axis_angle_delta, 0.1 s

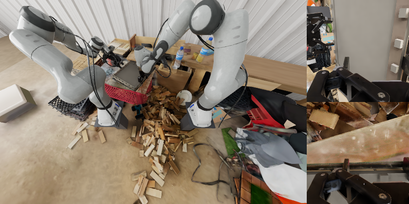R 325 109 20, -1 -2 -100, -85 53 0, 88. L 474 350 78, -42 -68 -60, 31 51 -80, 88. Camera -320 2 718, 49 1 -87, 1 -100 0

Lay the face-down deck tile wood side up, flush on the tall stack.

right position: 1.3 2.1 0.1; rotation: 0.92 -0.20 -0.33 1.3
left position: 0.1 0.5 0.9; rotation: -0.77 0.55 -0.31 1.8
